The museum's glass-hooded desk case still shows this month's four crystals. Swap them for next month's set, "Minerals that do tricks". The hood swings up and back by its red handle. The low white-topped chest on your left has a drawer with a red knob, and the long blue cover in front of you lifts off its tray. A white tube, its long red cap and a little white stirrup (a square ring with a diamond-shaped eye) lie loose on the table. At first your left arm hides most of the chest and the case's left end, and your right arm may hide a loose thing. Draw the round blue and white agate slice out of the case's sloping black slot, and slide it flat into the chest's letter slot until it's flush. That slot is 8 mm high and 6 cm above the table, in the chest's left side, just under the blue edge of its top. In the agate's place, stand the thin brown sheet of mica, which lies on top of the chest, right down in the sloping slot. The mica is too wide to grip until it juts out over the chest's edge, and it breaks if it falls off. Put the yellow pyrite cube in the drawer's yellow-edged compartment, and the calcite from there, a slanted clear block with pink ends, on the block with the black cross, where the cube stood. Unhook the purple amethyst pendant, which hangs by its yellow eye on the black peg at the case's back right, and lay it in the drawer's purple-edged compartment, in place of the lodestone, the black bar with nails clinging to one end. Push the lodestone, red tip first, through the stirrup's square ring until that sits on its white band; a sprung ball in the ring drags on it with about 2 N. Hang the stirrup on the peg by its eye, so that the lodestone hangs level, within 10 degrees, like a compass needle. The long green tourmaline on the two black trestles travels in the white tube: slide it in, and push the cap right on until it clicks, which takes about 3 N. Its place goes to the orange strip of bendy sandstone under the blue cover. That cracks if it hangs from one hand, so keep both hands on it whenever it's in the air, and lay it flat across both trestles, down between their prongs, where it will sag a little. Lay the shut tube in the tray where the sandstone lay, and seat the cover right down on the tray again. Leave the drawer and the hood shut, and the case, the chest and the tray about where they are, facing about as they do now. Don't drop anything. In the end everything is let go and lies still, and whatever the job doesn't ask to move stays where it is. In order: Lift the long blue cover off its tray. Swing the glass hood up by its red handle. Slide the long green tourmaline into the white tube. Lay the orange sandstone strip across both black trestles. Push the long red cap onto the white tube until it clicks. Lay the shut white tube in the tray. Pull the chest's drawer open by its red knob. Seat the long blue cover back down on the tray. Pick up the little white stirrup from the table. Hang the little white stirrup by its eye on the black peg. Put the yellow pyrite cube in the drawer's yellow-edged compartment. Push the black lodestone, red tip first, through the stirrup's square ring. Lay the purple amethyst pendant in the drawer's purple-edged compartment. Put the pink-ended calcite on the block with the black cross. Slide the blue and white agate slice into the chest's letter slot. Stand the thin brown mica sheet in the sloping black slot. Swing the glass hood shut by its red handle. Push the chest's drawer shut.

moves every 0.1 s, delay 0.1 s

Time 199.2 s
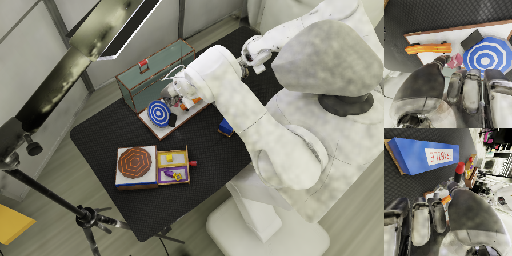C559 R543737445484570430539440430020e631644456 L483735428510599500403510522024e512623363

L524508530502516496490e491520501
L523507532503517496490e490523500
L521506531503517497490e489526499
L516505529503516498490e489529498
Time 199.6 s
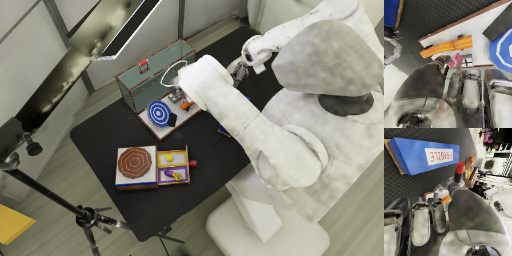C559 R543737445484570430539440430020e631644456 L493737441515599501412513546024e508631363

L509505526503515499490e490530497
L500505520502513500490e491531496
L491506514501510501490e491531494
L483508507500507503490e493530493
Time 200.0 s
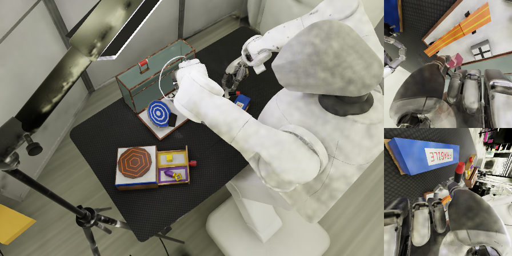C559 R543737445484570430539440430020e631644456 L495739451515599501424511564024e503644362

L477510501499504503490e494527493
L474511496498502503490e495525493
L474512491497501503490e496521493
L476511490497500503490e497517494
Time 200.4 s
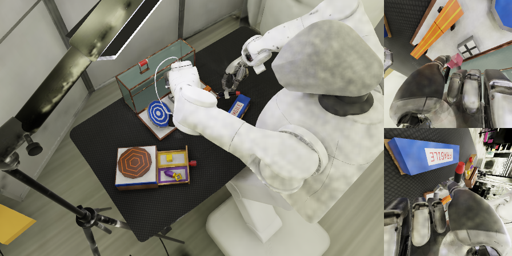C559 R543737445484570430539440430020e631644456 L483744451510599497428509569024e501656359

L482509491497499502490e499513496
L490506494e499508497
L496503498e500503499
hold
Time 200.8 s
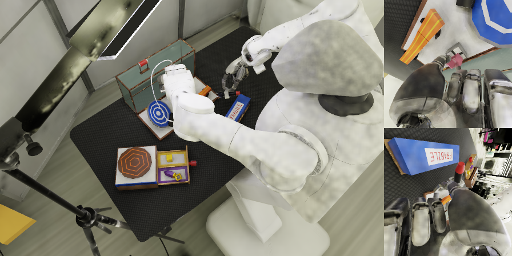C559 R543737445484570430539440430020e631644456 L478746448508600495427509568024e500660357

hold
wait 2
L501501500500499501490
L500503500
L500504500499499501490
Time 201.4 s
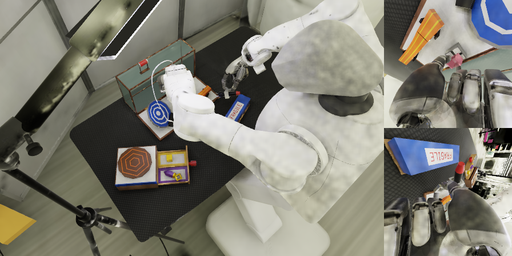C559 R543737445484570430539440430020e631644456 L478747448507600495426509567024e500660357

L500504500499498502490
L500502500
L500502500
L500503500
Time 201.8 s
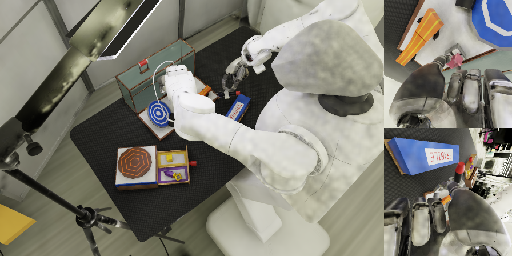C559 R543737445484570430539440430020e631644456 L478748448506600494425508566024e501661358

L501504500
L501504500
L500503500
hold
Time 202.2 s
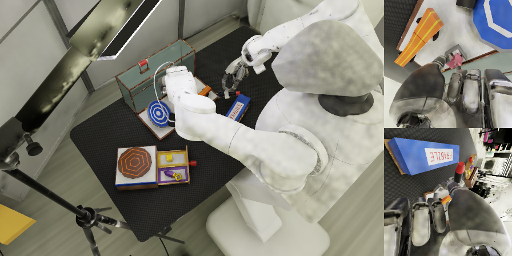C559 R543737445484570430539440430020e631644456 L478749448506600494425508566024e501662358

hold
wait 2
L500501499500500500514
L500501499500500500512
L500501499500500500510
